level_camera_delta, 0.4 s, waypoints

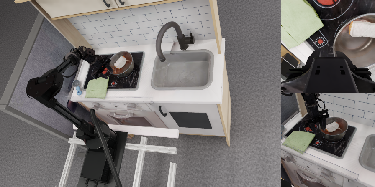R -442 770 562, 16 99 -2, 69 -10 71, 25. Camera 914, -31 83 47, 93 36 0

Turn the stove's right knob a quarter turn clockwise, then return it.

R509481457469442491501
